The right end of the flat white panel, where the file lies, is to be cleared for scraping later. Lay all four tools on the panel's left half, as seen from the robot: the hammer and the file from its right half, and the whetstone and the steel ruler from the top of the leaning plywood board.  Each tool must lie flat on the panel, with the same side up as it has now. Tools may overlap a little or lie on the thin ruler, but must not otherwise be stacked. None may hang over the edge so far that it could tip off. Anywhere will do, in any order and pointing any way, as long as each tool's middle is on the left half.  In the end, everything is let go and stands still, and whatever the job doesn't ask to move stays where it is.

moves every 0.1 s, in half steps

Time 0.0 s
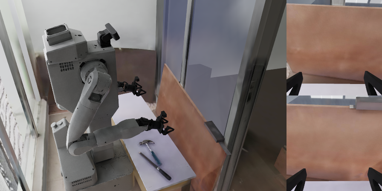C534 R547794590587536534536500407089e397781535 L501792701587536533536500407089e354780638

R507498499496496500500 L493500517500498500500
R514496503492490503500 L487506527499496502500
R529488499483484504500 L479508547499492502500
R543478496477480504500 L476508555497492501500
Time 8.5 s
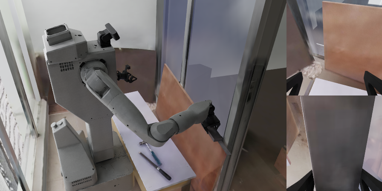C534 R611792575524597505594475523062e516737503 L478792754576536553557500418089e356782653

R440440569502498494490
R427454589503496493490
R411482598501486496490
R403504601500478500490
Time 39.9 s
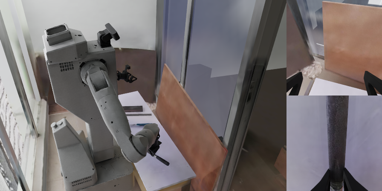C534 R514833562500600500567500574018e484730470 L478792754576536553557500418089e356782653

R481496596504484500490
R494496553499490497490
R492494585503486497490e505562545
R492494568504488500490e503550536
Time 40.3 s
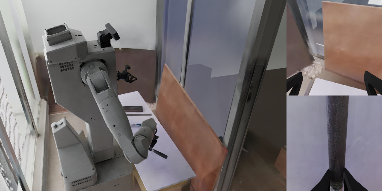C534 R511833574500600499560501580018e486740477 L478792754576536553557500418089e356782653

R481498589504484500490
R482498566502490501490
R484494586503486499490
R492494568503490499490
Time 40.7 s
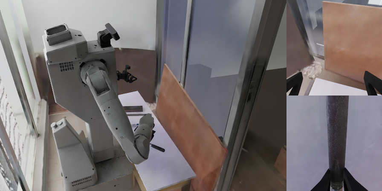C534 R506833587499600499553501585018e487749485 L478792754576536553557500418089e356782653

R492492589503486497490
R490494567503488499490
R483494595503482499490
R474494617503478499490
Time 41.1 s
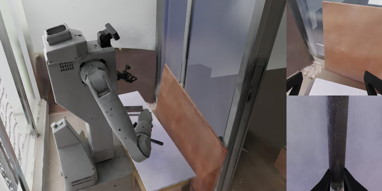C534 R503834601500600498544502590018e490758497 L478792754576536553557500418089e356782653

R473494647503474499490
R468490666506472500490e524566637
R468488666504470500490e527556647
R467490668503470497490e528548654
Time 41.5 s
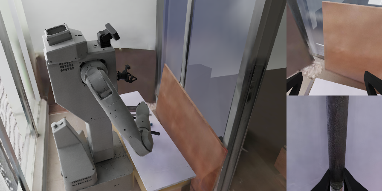C534 R497834624499600499530501595018e493768517 L478792754576536553557500418089e356782653

R466488676503468497490e528538665
R462488681503466497490e527530673
R461488687503466499490e524520680
R460486691503464499490e521510689
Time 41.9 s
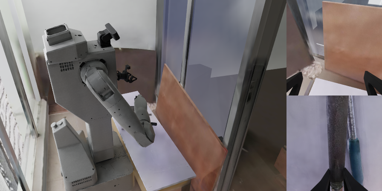C534 R491835647499600499514501599018e496772540 L478792754576536553557500418089e356782653

R458496690503464499490e512504688
R457504687503466499490e504496687
R467532646503474499490e495498647
R477560605503482499490e485502606
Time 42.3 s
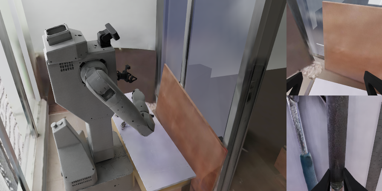C534 R486838671500600500499500600018e497773561 L478792754576536553557500418089e356782653

R488562558501490498490e484504560
R498546516
R504532495
R506526500
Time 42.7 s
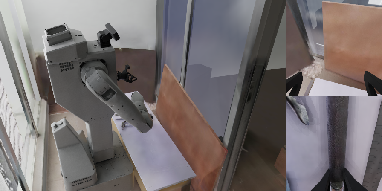C534 R485848674500600500496500600018e494774568 L478792754576536553557500418089e356782653

R502514501500500500517
R501506503502500501517
R504502501500500500516
hold
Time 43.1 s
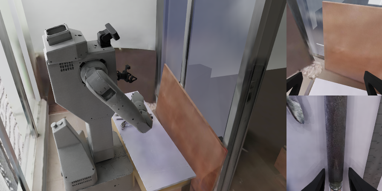C534 R485848675500600500496500600034e494774569 L478792754576536553557500418089e356782653

hold
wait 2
R500482500
R501466498
R497430501
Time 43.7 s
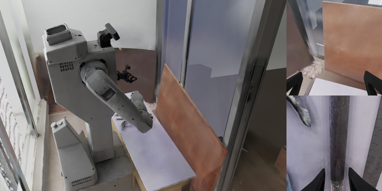C534 R484845674499600499495501600034e495774568 L478792754576536553557500418089e356782653

R503402503
R499382504505502498540
R488374504505502498540e552462504
R472394500502500501540e552460510
